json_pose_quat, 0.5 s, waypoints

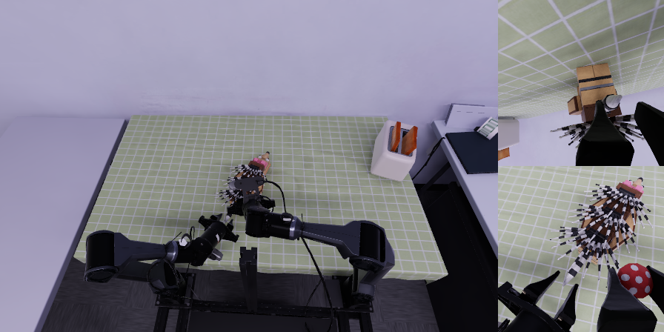R 222 50 214, 63 12 -76, 19 -98 0, 31. L 204 138 99, 74 -21 -64, 41 89 18, 35. Camera -195 18 1016, 57 4 -82, 3 -100 -2
{"right": {"position": [0.222, 0.050, 0.214], "rotation": [0.033, -0.935, -0.091, -0.342], "gripper": 0.031}, "left": {"position": [0.204, 0.138, 0.099], "rotation": [0.423, 0.231, 0.876, -0.011], "gripper": 0.035}}

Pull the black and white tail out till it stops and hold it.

{"right": {"position": [0.222, 0.049, 0.214], "gripper": 0.000}, "left": {"position": [0.222, 0.131, 0.082], "rotation": [0.425, 0.227, 0.876, -0.015], "gripper": 0.034}}
